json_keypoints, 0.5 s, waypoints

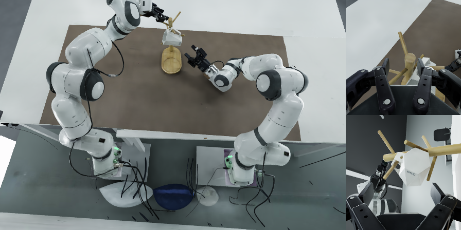R 605 -57 169, 54 76 35, 6 38 -92, 88. L 713 93 322, 42 -65 -64, -85 -53 -2, 53. Camera -212 0 1186, 35 1 -94, 6 -100 1
{"right": {"points": [540.7, -148.8, 126.9, 602.1, -77.7, 218.9, 608.8, -36.6, 119.7]}, "left": {"points": [662.2, 170.3, 398.5, 681.5, 73.2, 321.3, 743.6, 112.1, 322.8]}}

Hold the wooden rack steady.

{"right": {"points": [534.3, -154.3, 132.2, 595.2, -81.6, 223.4, 602.3, -42.0, 123.0]}, "left": {"points": [634.4, 194.5, 422.5, 652.3, 98.4, 343.9, 714.3, 137.4, 344.4]}}
